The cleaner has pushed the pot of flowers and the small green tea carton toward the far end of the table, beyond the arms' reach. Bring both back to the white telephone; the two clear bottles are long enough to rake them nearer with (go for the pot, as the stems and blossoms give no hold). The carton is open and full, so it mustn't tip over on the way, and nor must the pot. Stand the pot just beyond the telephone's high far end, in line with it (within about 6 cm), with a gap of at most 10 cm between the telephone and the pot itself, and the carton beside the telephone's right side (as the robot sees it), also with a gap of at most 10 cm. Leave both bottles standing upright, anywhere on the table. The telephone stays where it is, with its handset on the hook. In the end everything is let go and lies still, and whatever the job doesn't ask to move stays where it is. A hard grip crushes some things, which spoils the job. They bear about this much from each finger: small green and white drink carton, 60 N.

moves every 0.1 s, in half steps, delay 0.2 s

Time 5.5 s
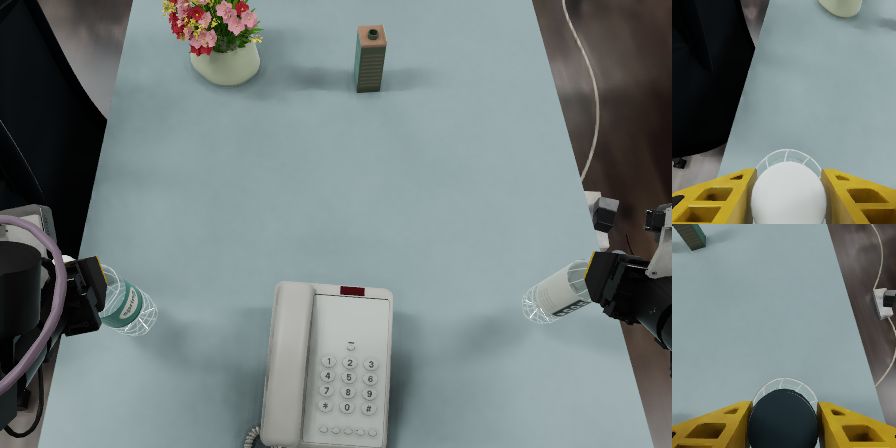C559 R589659341493557582597524491031 L435656333494553584595477521031

R471508646525548562490 L458514641536458451490
R473518646525548562490 L454532637534458451490
R477522649527548561490 L450542636532456453490
R479522649527548561490 L446532638536454453490
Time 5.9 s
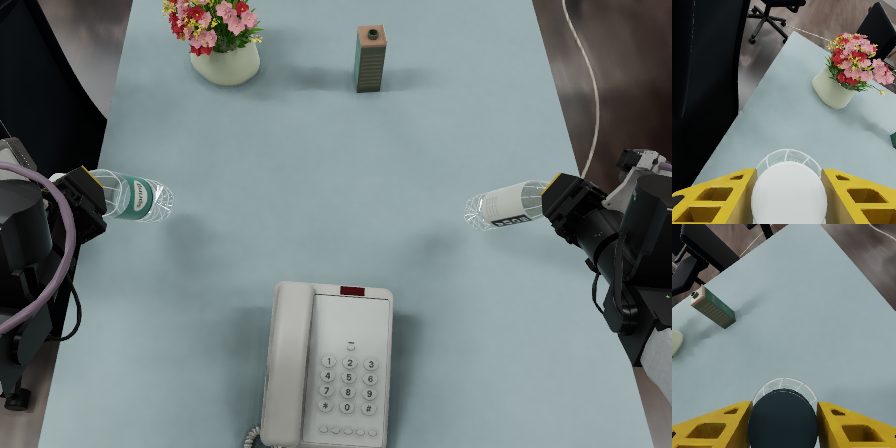C559 R582663367495542590582554479031 L429660359486535593581450531031

R479524649529546561490 L442520642542454453490
R479522651531546559490 L436516641544454454490
R479526651533546559490 L434520641544456454490
R479530649535546557490 L434524641544456454490
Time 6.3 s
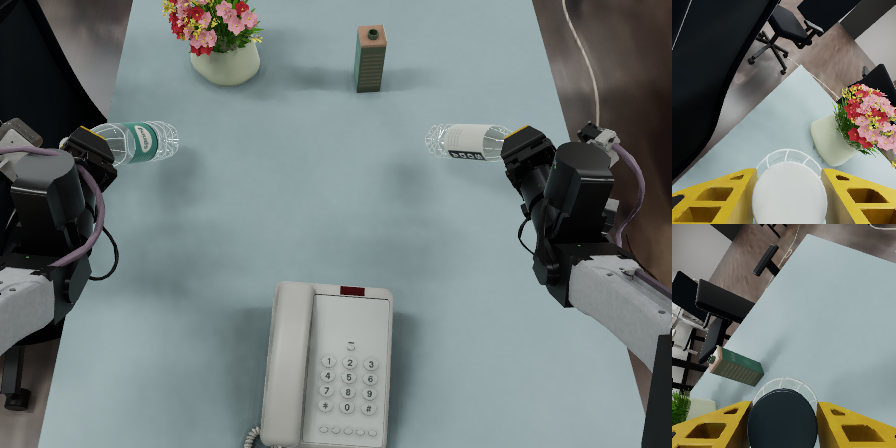C559 R576671389503530595561575474031 L423670380475525594564432535031

R480542641533544555490 L440526641544462452490
R483552633532544553490 L446526640546466452490
R484560617528540547490 L460530639544476450490
R485564605525536540490 L472538636540484449490
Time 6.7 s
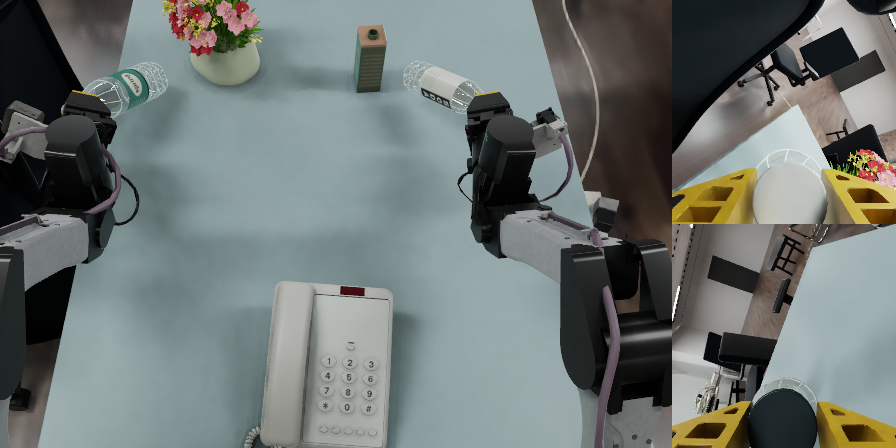C559 R569682414516518597533592478031 L414680405462515591541415531031

R491552580517530532490 L492548622534496453490
R497542558514524525490 L505554609530504454490
R505510533513518515490 L515548584523510462490
R509488517509512509490 L519536564519514467490
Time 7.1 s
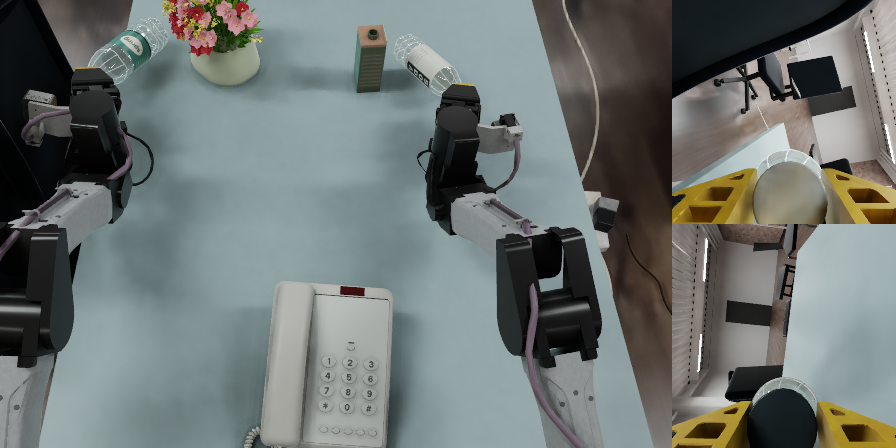C559 R564698431530513595510598483031 L410694429458509590517403518031

R509480507506508504490 L517514536512512479490
R505478506506504503490 L513502517509508487490
R503482506 L509494507505504492490
R503482506 L508490505504502494490
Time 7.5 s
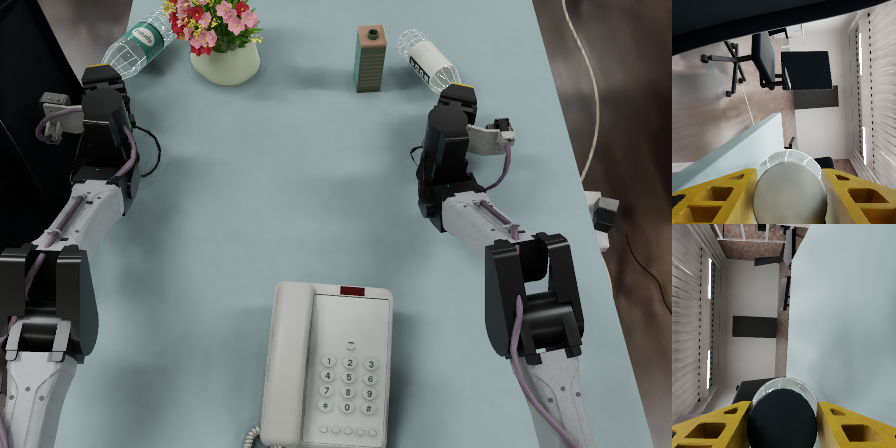C559 R565699433533512594506599485031 L411700436463508592507401512031

R504488504 L508490505504502496490
L508490505504502496490
R502504502 L506490504
R502504502 L504492502
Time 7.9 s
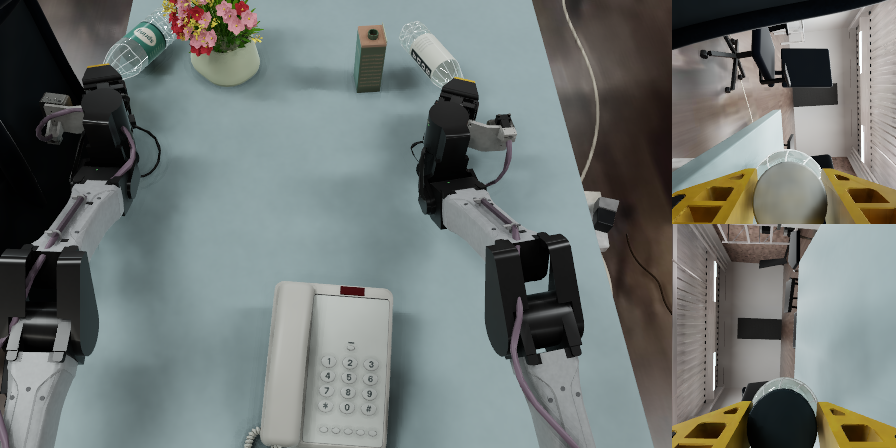C559 R565696433534510594505599487031 L412700437464509593505401511031

R502504500 L504494500
R502506500 L504498500
R502504500
R502504500
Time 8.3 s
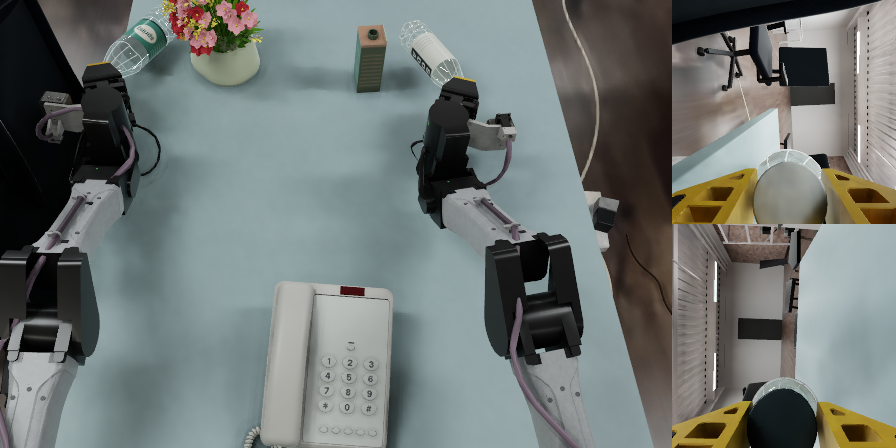C559 R565696433534510594505599488031 L412699437465508593504401510031

hold
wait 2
R487506517500490498490
R473510534500480498490
R462518543500470498490
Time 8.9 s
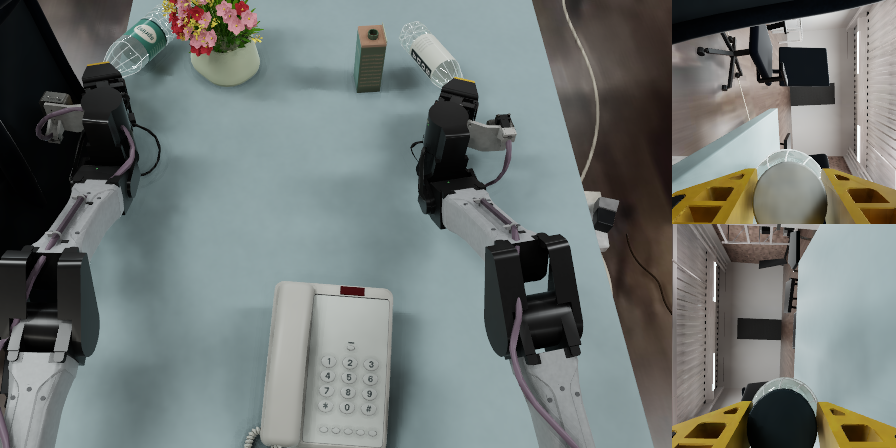C559 R565697434534510594505599487031 L412699437465508593504401510031

R454520544500462498490
R459512531500462498490
R472500520502466498490
R483494511502468498490
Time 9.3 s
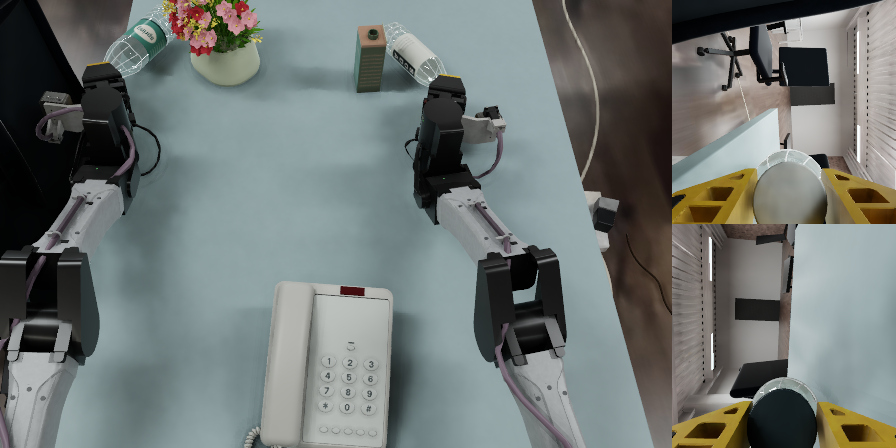C559 R558701440520511597506599487031 L412699437465508593504401510031

R485494507502470498490
R484496505500468498490
R482498502498466498490
R476492500500462496490
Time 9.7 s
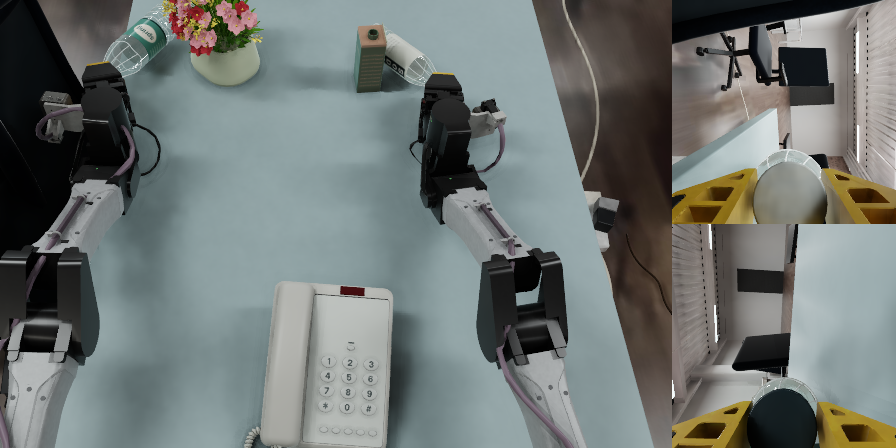C559 R556701441508510599507599489031 L412699437465508593504401510031

R470492495500460496490
R462490493499454494490
R455488490499448494490
R447486487499444494490
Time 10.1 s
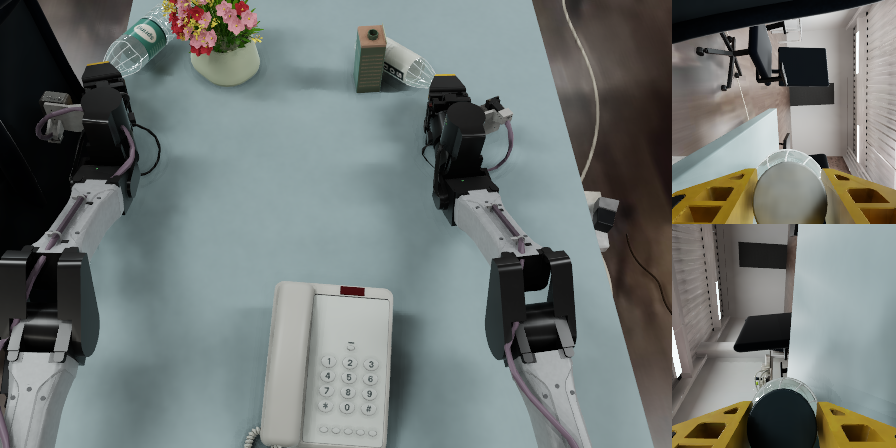C559 R557702442496509599507599491031 L412699437465508593504401510031

R439486483499442494490
R436484478499442494490
R434482474501440492490
R436482470503442492490
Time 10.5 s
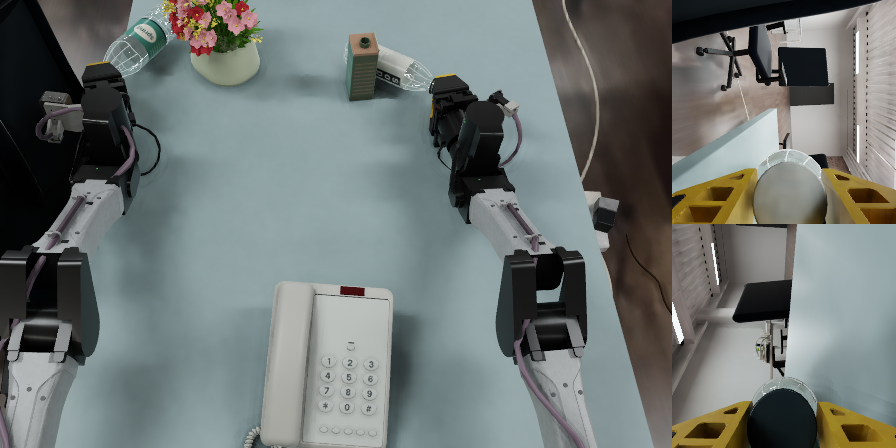C559 R555703442474510596508599491031 L412699437465508593504401510031

R440484469504442494490
R449486466504446496490
R455488464506448497490
R463496461504450498490
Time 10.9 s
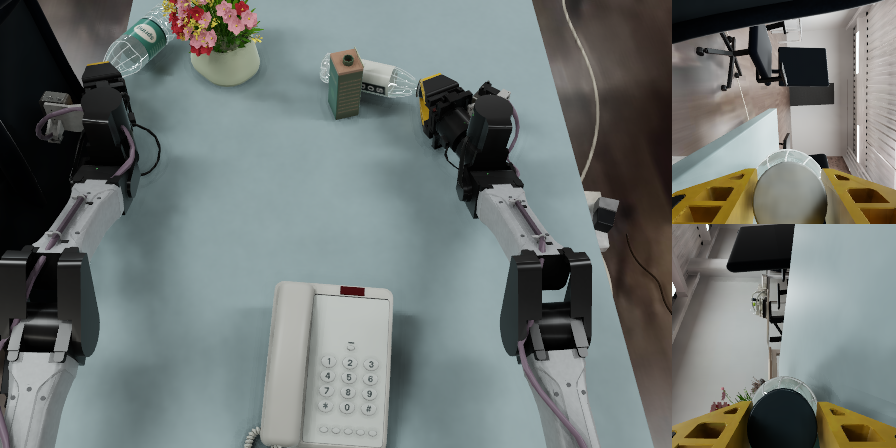C559 R546701439452511587511599493031 L412699437465508593504401510031

R473496460504452498490
R480496456504454498490
R482496454504456498490
R486496453504456498490
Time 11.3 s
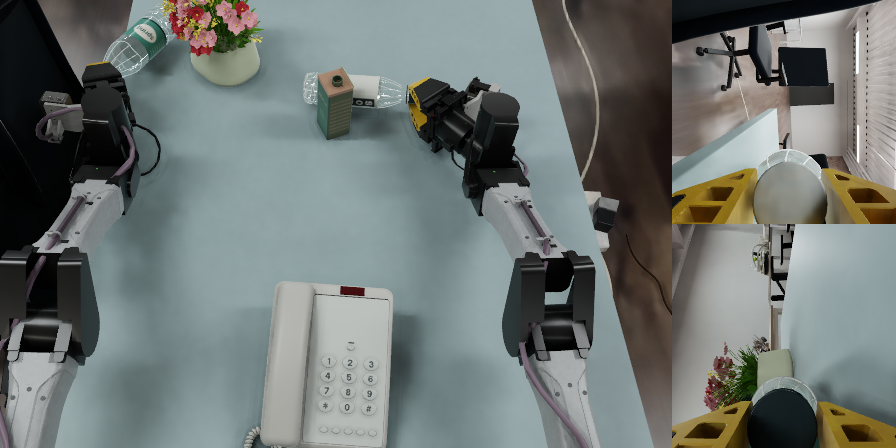C559 R543701434435511575512599496031 L412699437465508593504401510031

R488496451502456498490
R492496449502458498490
R498490450504458500490
R500488454506464501490
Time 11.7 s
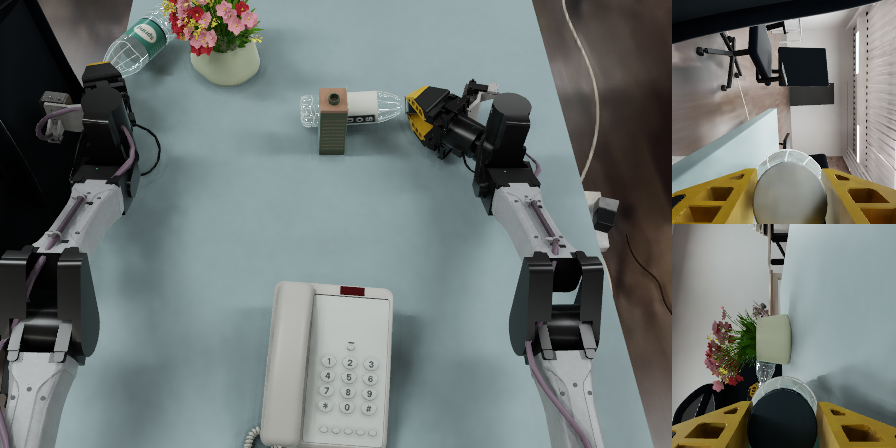C559 R542702430425512565513599497031 L412699437465508593504401510031

R504486458506468501490
R498486474504480500490
R495488490504492500490
R493488493
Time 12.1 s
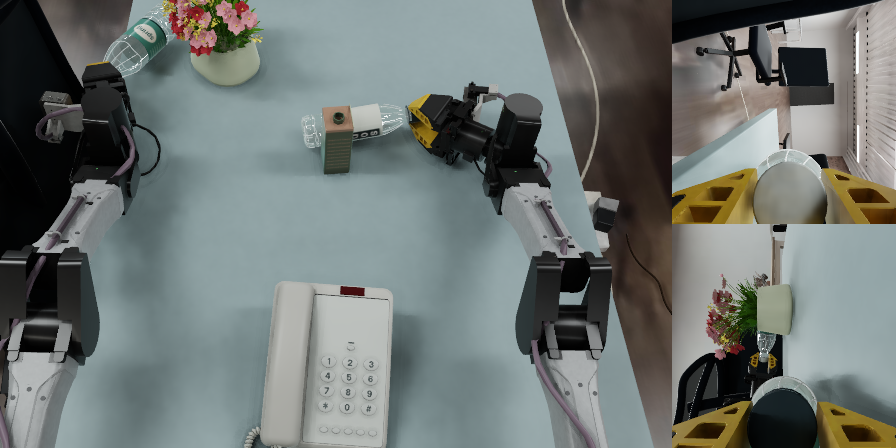C559 R543702425416511554513599500031 L412699437465508593504401510031

R494488496
R498488496
R500488496
R500488496
R500488496
R500488496
R500486496
R498486496
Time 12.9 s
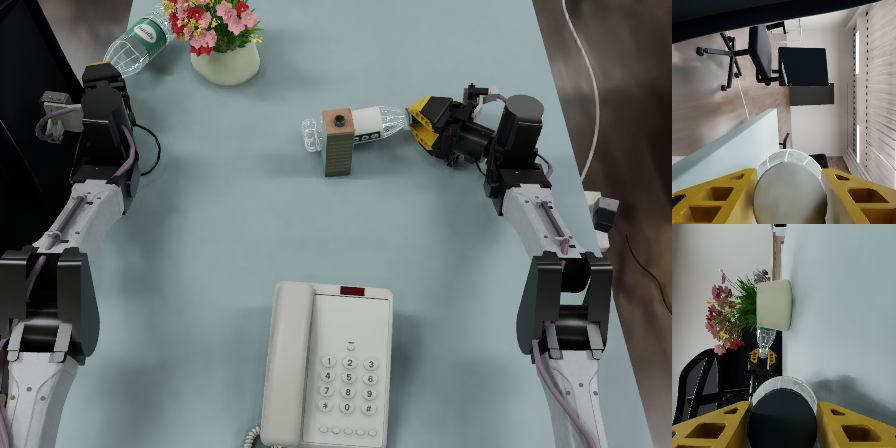C559 R543702425416511553512599500031 L412699437465508593504401510031

R498484496
R498484498
R498484498
R498484500
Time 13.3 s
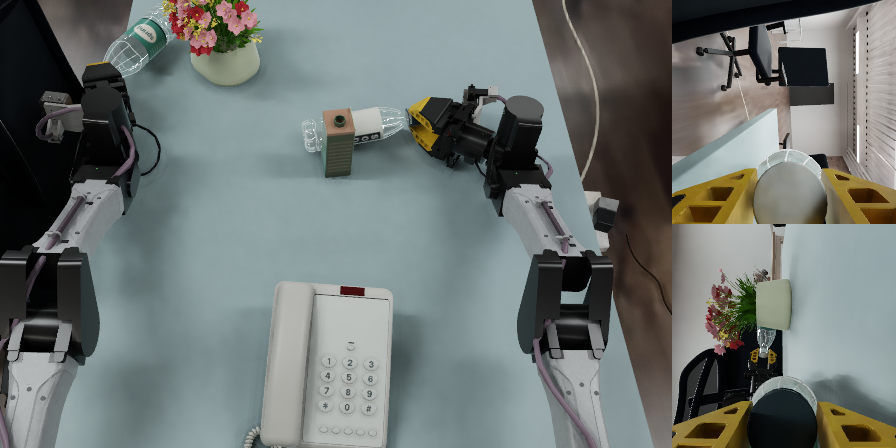C559 R543703424416511553512599499031 L412699437465508593504401510031

R498486500
R500486502
R500486502
R500486502
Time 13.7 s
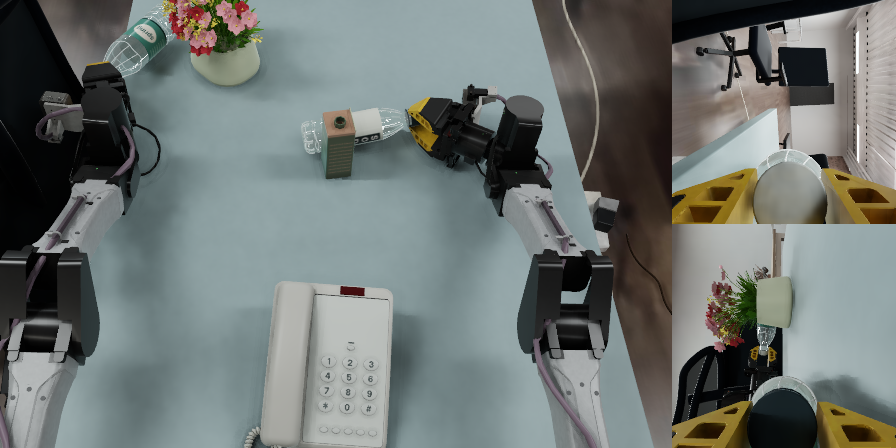C559 R542702424415511552512599500031 L412699437465508593504401510031

R500488502
R509468511502506496490
R517450517505514492490
R534410525514526481490
R552382530516538473490
R576366527522542458490
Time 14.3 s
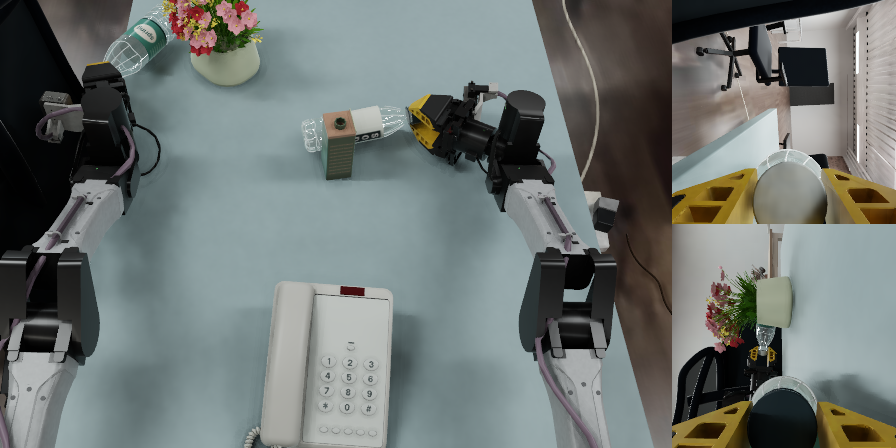C559 R543697424417514553516599499031 L412699437465508593504401510031

R596366522523544446490
R613392494522536432490
R621416472521528421490
R617436444517518413490
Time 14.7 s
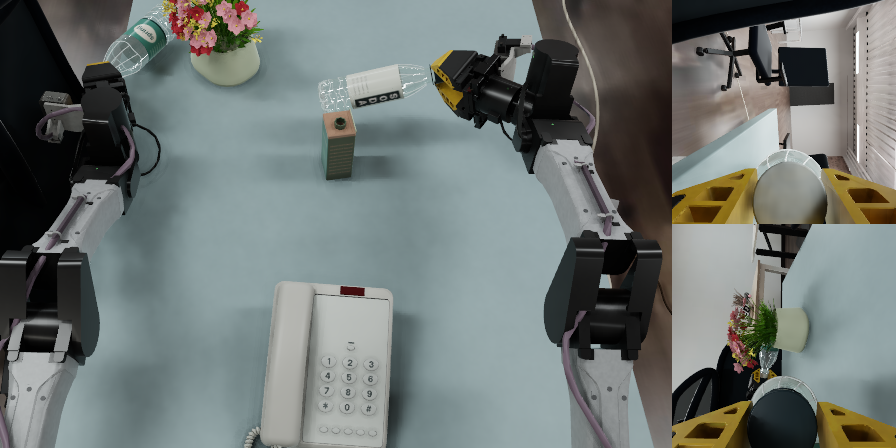C559 R551675425428525565534594501031 L412699437465508593504401510031

R611448427516512409490
R603462418512508407490
R603468418510506407490
R603488424504504406490
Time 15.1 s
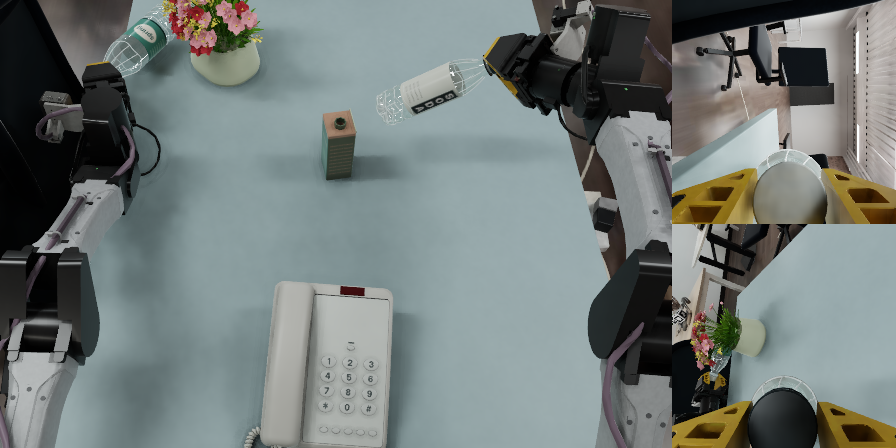C559 R568657410450549571572570502031 L412699437465508593504401510031

R606506431500504406490
R601534442498504409490
R595554446493504413490
R578574458490506431490
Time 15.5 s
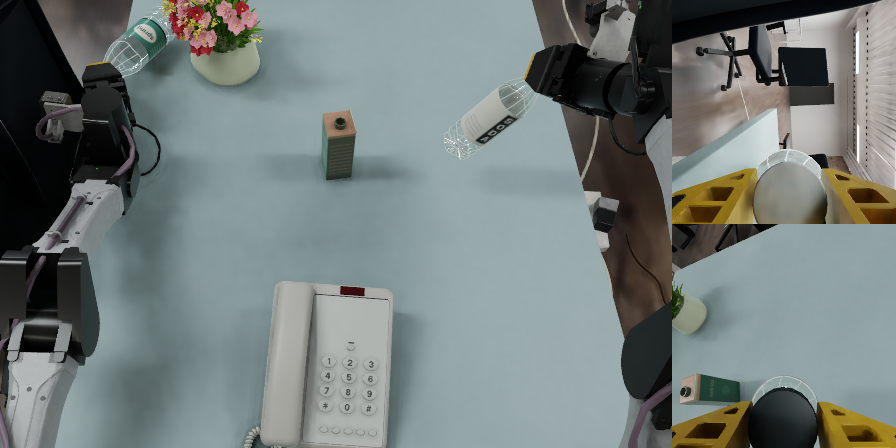C559 R579650397470562573592538505031 L412699437465508593504401510031

R565578471493508445490
R547578486493508465490
R535578493492508479490
R524568500495508488490
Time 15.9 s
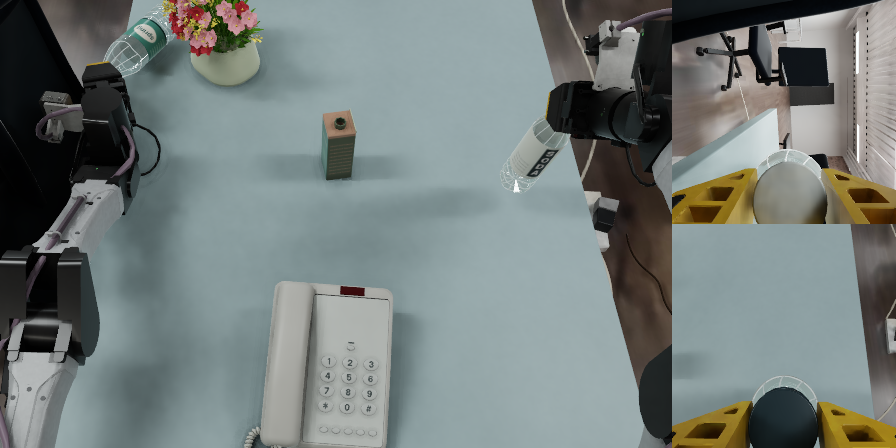C559 R587656389490569572600507507031 L412699437465508593504401510031

R520560500495508492490
R518544500495508494490
R516528501496508496490
R516520503498508496490
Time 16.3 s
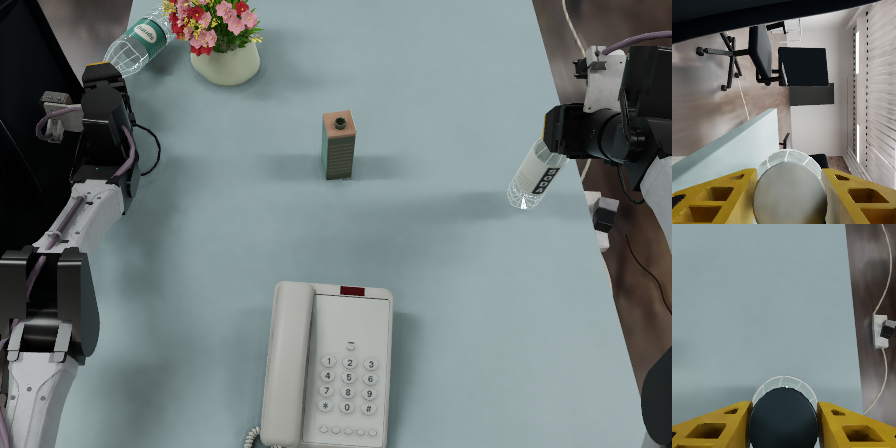C559 R589665388494571570600502507031 L412699437465508593504401510031

R516522501498508496490
R516522501496508496490
R516524501496508498490
R512522501496506498534
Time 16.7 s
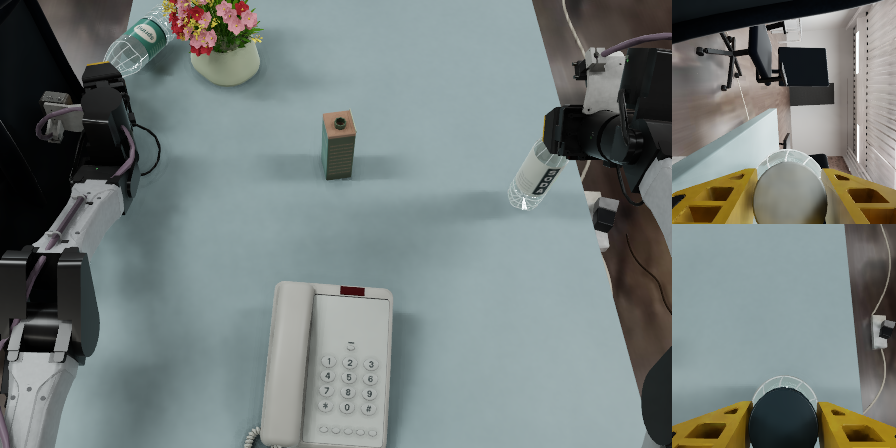C559 R589664389495570571600501506031 L412699437465508593504401510031

R510520501496506498534
R508516501496504500526
R504514502
R502512502
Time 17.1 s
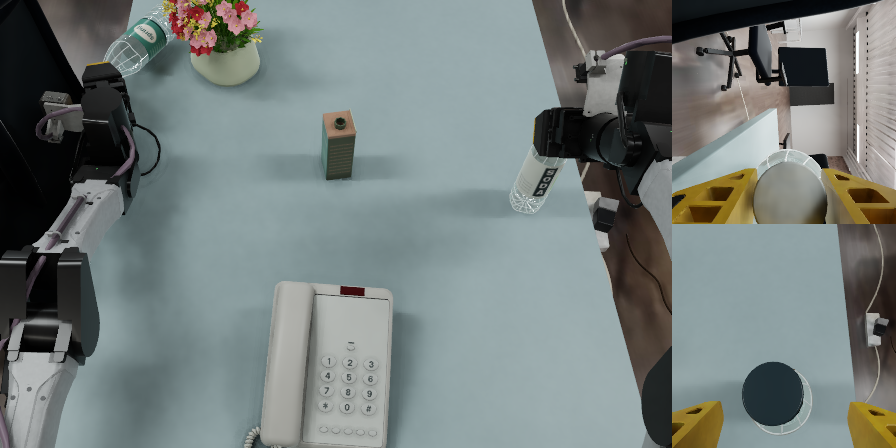C559 R590665389497571571600499504063 L412699437465508593504401510031

R500512502
R500496480498502502511
R500480456498502500511
R464468433498502500505
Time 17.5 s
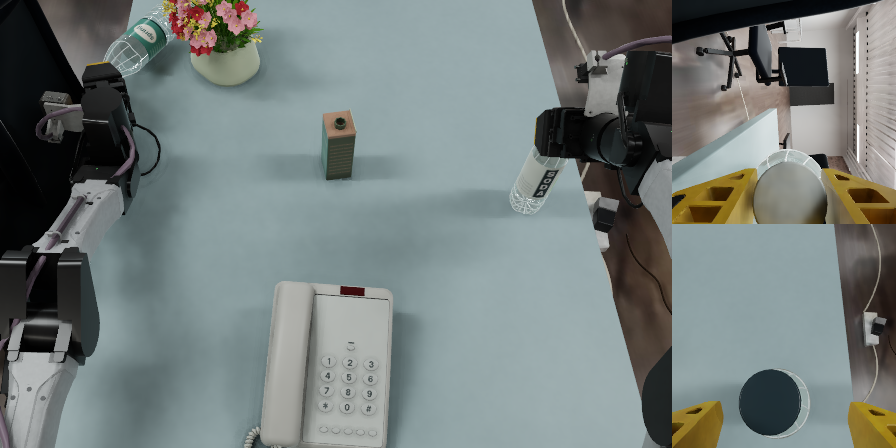C559 R591666388498571570600499503068 L412699437465508593504401510031

R429442420504500498500
R382448448508498499500
R341474478506492499500
R333514506502492500500
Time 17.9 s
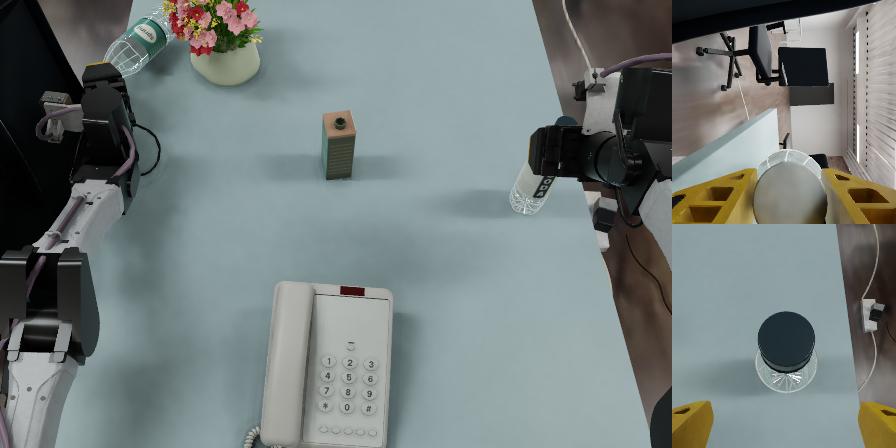C559 R583662378499571570600498503073 L412699437465508593504401510031

R342536519500496502500
R349550533500498502500
R348550541500498502500
R345534547506498503500
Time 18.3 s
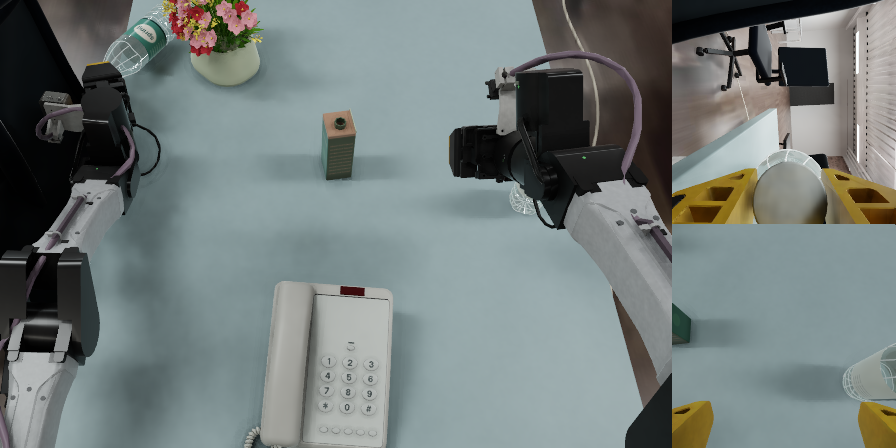C559 R558665379494571570599498510073 L412699437465508593504401510031

R345526551510496505500
R355526554512498505500
R365532553510498503500
R394528547508498503500
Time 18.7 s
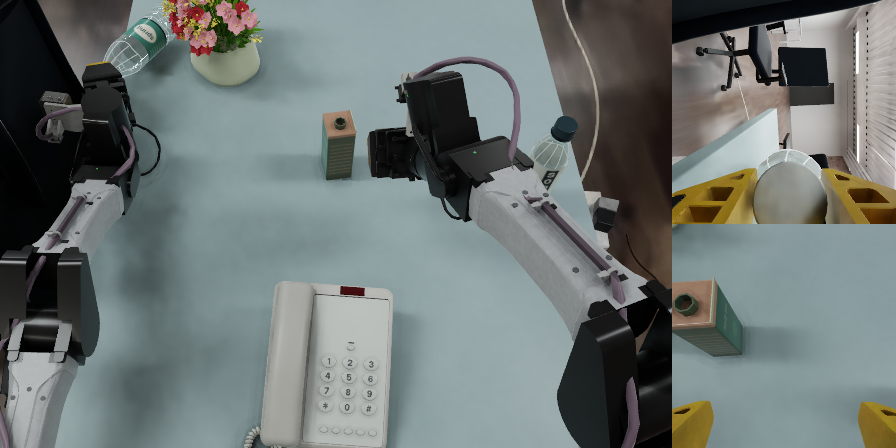C559 R530675387490570571599499515073 L412699437465508593504401510031

R418524541508500501500
R452508526506500501500
R473498514
R481492506
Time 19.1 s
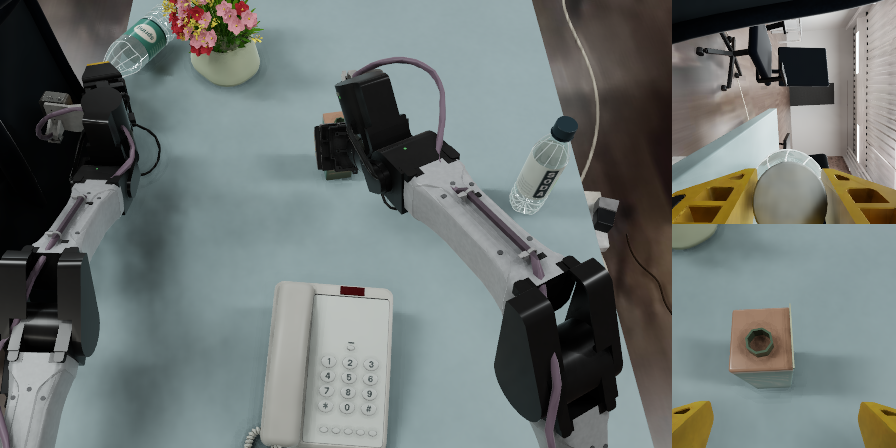C559 R517680393489568572599499516073 L412699437465508593504401510031

R482492502
R484498501
R484504501
R484504499
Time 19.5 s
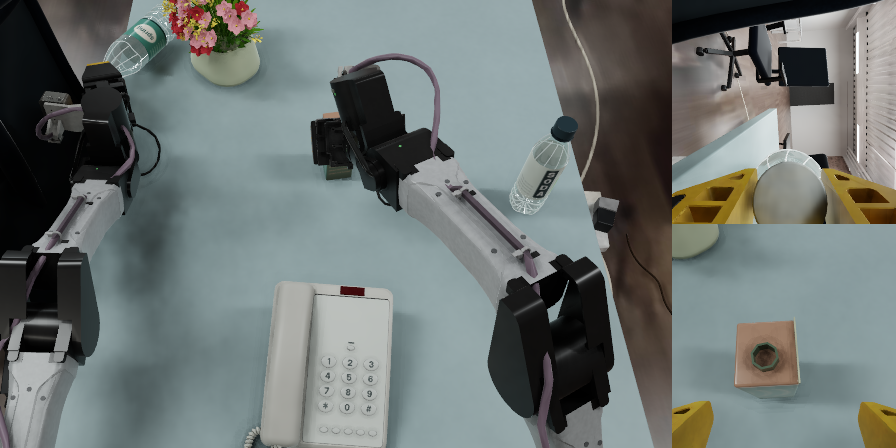C559 R516679395489567574599499515073 L412699437465508593504401510031

R488504497
R494502497
hold
hold
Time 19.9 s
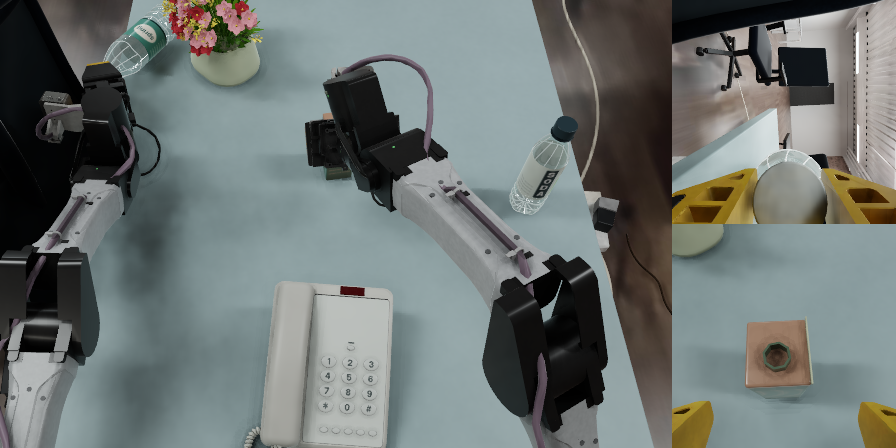C559 R514680394489567573599499516073 L412699437465508593504401510031

hold
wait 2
R497518514
R494534528498498500500
R491554539494496499500
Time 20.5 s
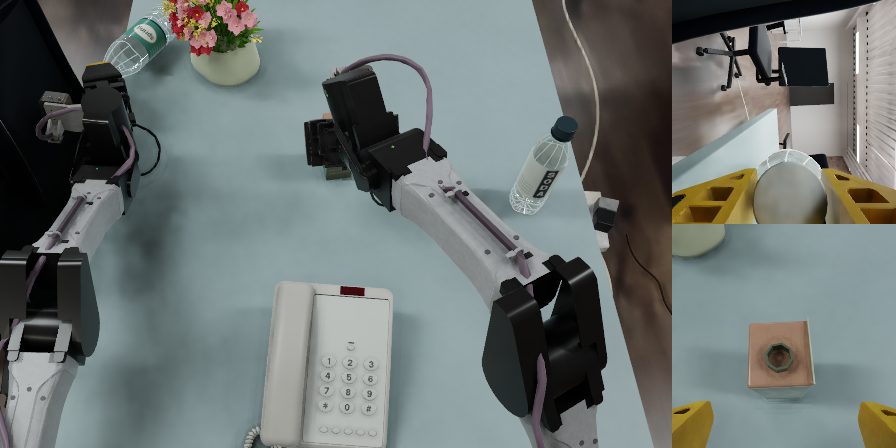C559 R514679395488566574599499516073 L412699437465508593504401510031

R490562541492494499500
R489552535494492499500
R495538532498492500500
R502520526500494500500
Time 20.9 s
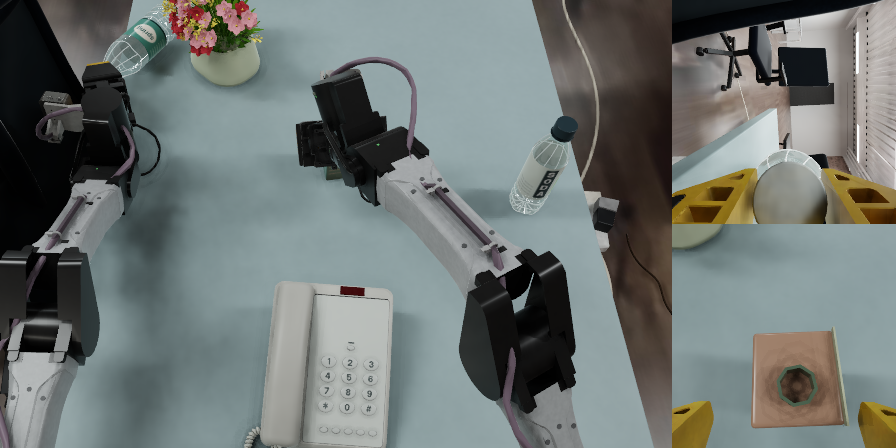C559 R510690400488569571598499517073 L412699437465508593504401510031

R504510522500494500500
R505504514500494500495
R505502510500494502495
R507502507500496500490
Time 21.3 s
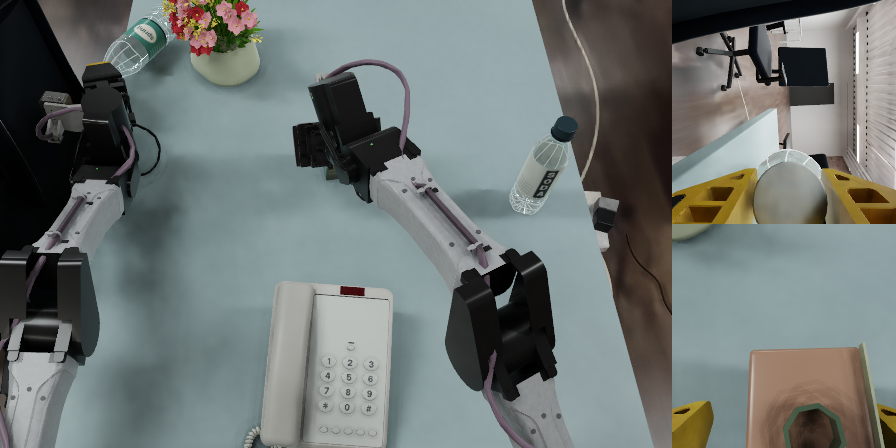C559 R510693403487569571598499518072 L412699437465508593504401510031

R507502507500496500490
R507502507500496500490
R508502505500496500490
R506500504500496500490
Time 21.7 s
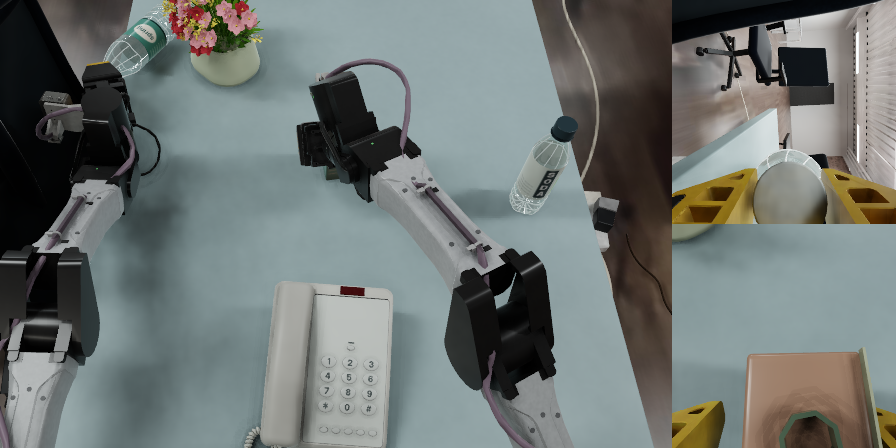C559 R510693404487569571598499519058 L412699437465508593504401510031

R500502502500498500490
R498502500500498500490
R496502500500498502490
R496502500500500502490
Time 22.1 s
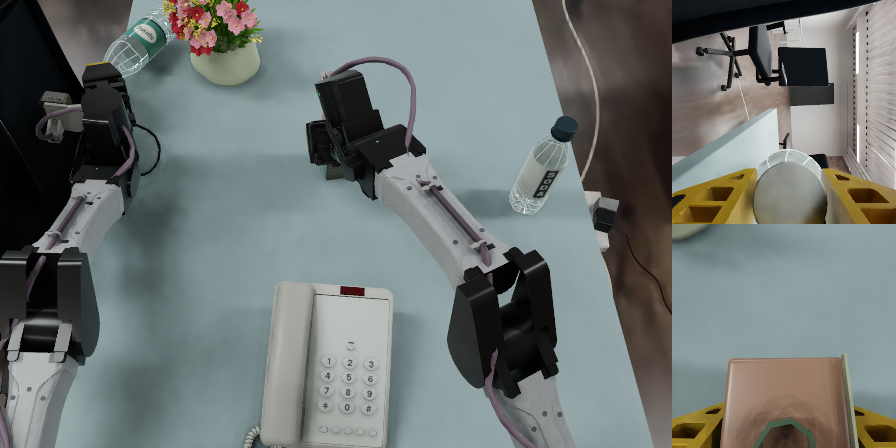C559 R511693404487569571598499520043 L412699437465508593504401510031

R498502500500500500490
R500500498500500500495
R500502498500500500495
R507484489500498500495
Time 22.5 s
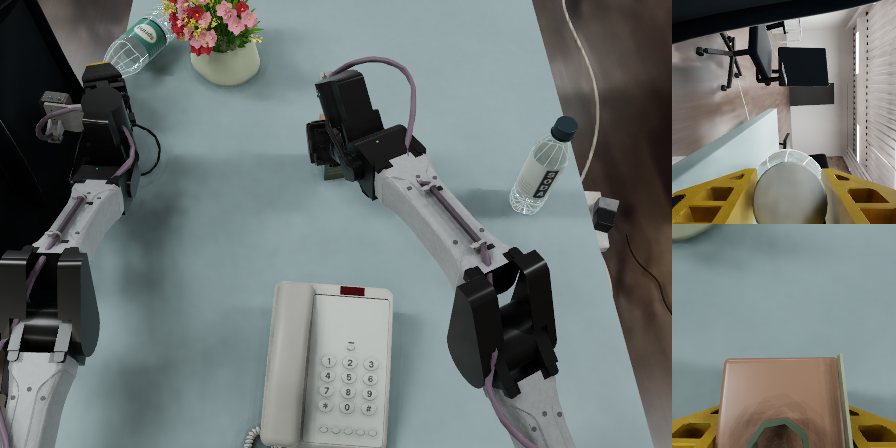C559 R510693404486569571598499521042 L412699437465508593504401510031

R516470477498494500505
R532454451498488498500
R546440432498482498500
R550432430500480498500
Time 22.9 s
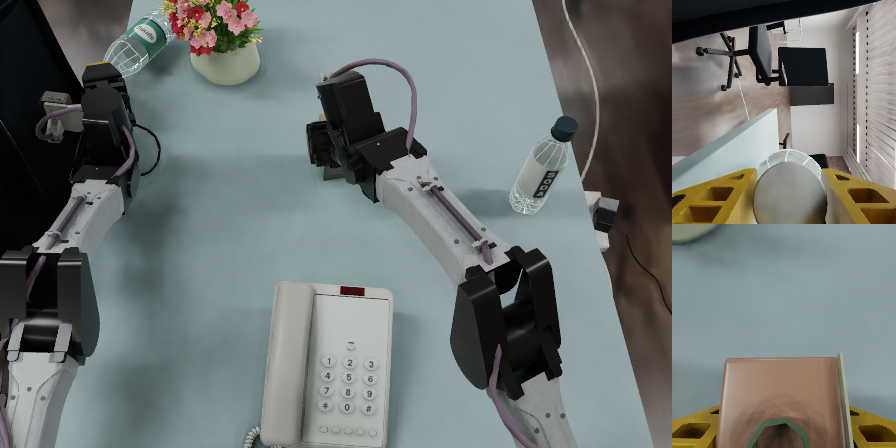C559 R511693402484569570597500523042 L412699437465508593504401510031

R545426440504480500500
R527426466508486503500
R511428483510490503500
R501430494512494505500
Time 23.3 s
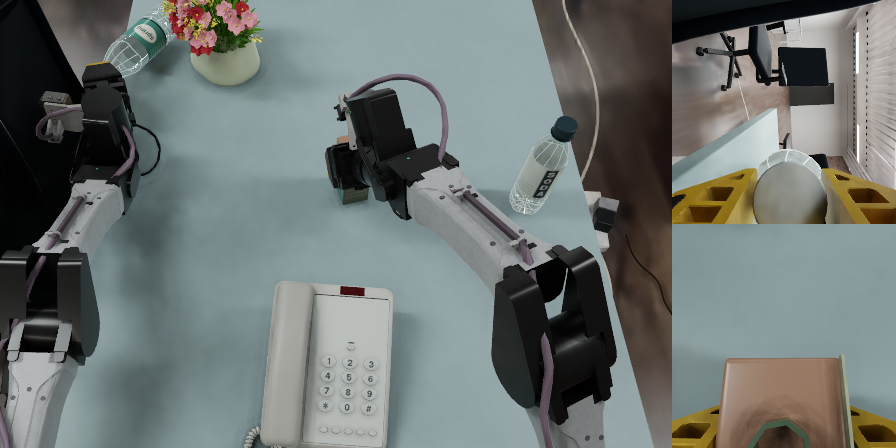C559 R518692393480573565595499530042 L412699437465508593504401510031

R501434494512496505500
R502432496512498505500
R502430496512500505500
R504432500512500505500
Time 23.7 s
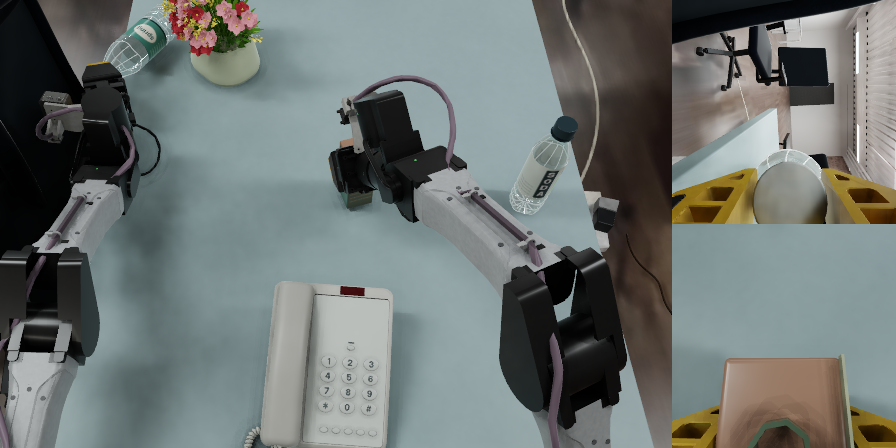C559 R519692391478573564594499533042 L412699437465508593504401510031

R502446500510500503500
R502474500
hold
R502514500
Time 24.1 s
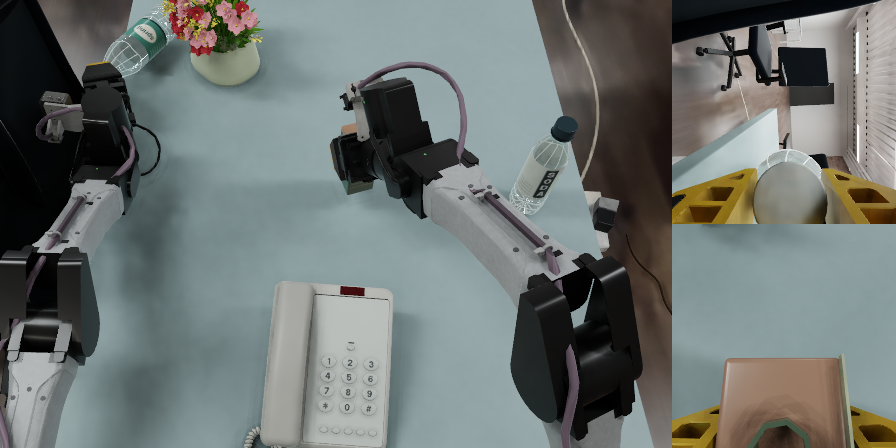C559 R519682391476569569594500534043 L412699437465508593504401510031

R502514500
R502514500
R500512500
R500510500
R500510500
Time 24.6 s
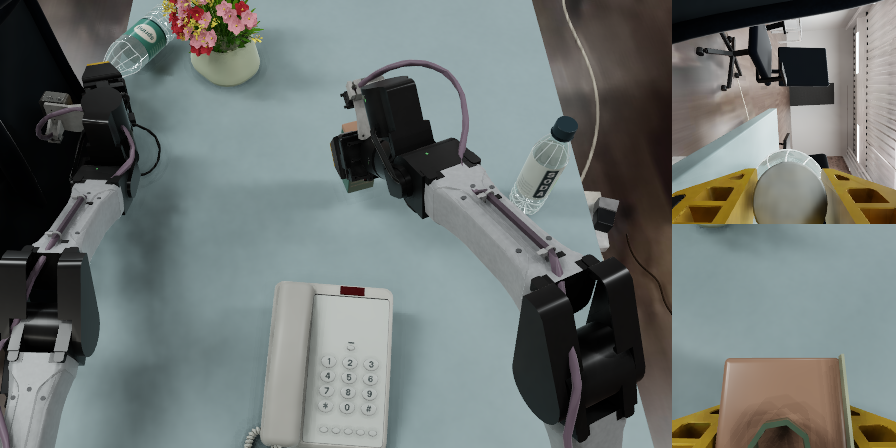C559 R519682391476569568594499534043 L412699437465508593504401510031

R500510500
R500508500
R500508500
R514500479498494500500 L520500504500502500490
R528494458498488500500 L540502507500506500490
R549478422498478500500 L542504508500510500490
R558442407506470504500 L545510508498514500490
R561424395511464507500 L537510509498516500490
R557430392511460507500 L531508509498518500490
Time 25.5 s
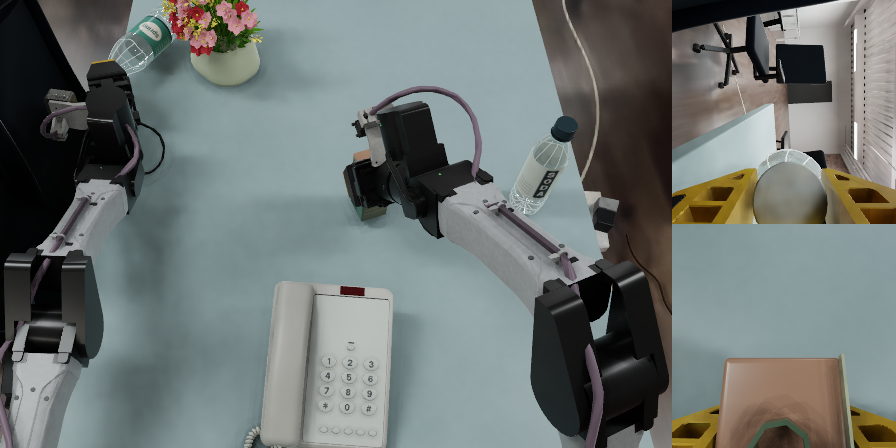C559 R527689380473574562592500540043 L416698438467507594504400509031

R554456384508458503500 L531506509498522502490
R550476380504456502500 L533506509498524502490
R541484375504454502500 L539506509498530502490
R535484371504454504500 L547504510500534502490
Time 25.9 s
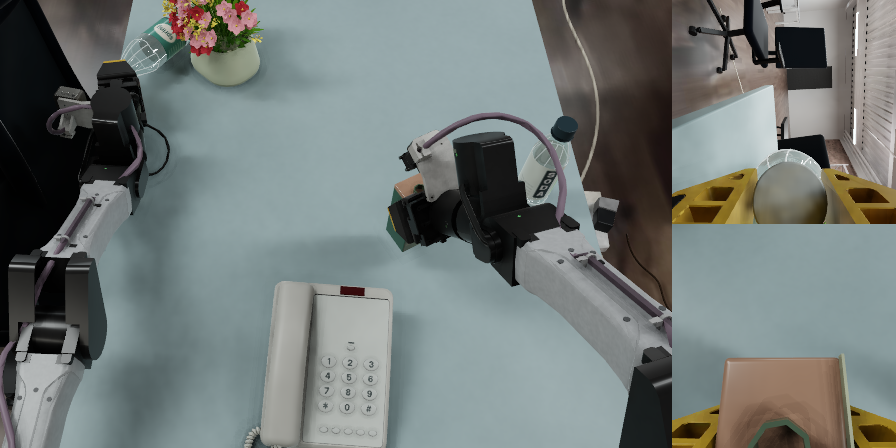C559 R540682362462572559584500554043 L420699439475507596505400509031

R518490363504452504500 L561504509500542502490
R506496360504452504500 L570504508500548502490
R494506363504454504500 L574506502498550502490
R487514368504456504500 L578506499498550502490
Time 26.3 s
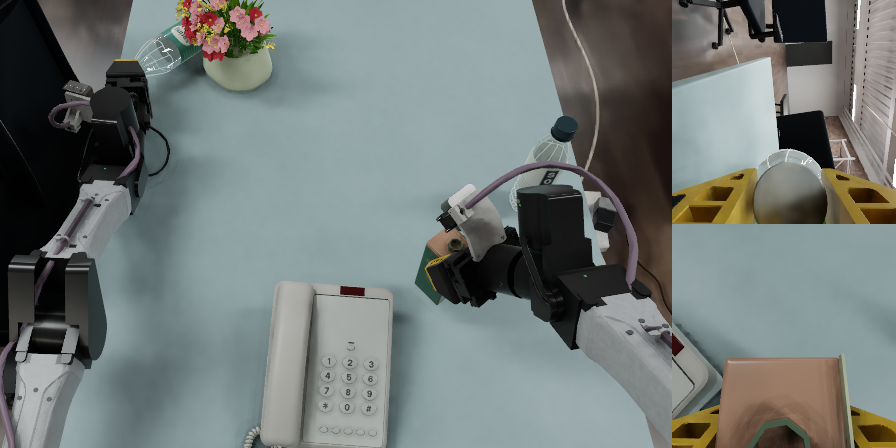C559 R547682340452572550572500569043 L426699441489507599506400508031

R487526398503466506500 L579506491498550502490
R488534427501474506500 L578506485498548502490
R489540459500482504500 L578508479498548502490
R490538481500488504500 L578490475498546502490
